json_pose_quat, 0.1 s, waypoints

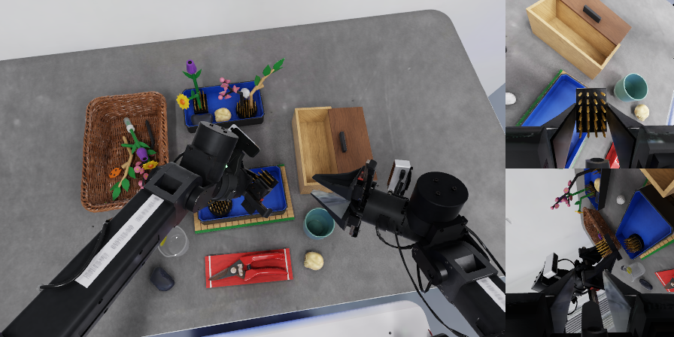R 316 -136 209, 56 77 -29, -47 1 -88, 34. L 355 -45 137, 14 -62 -77, -83 -50 26, 36. Camera 161 0 743, 36 -5 -93, -13 -99 0
{"right": {"position": [0.316, -0.136, 0.209], "rotation": [0.592, -0.700, 0.393, -0.069], "gripper": 0.034}, "left": {"position": [0.355, -0.045, 0.137], "rotation": [0.261, 0.840, -0.425, 0.213], "gripper": 0.036}}

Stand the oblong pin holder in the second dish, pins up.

{"right": {"position": [0.326, -0.153, 0.202], "rotation": [0.527, -0.753, 0.377, -0.117], "gripper": 0.033}, "left": {"position": [0.366, -0.054, 0.106], "rotation": [0.181, 0.853, -0.455, 0.180], "gripper": 0.000}}
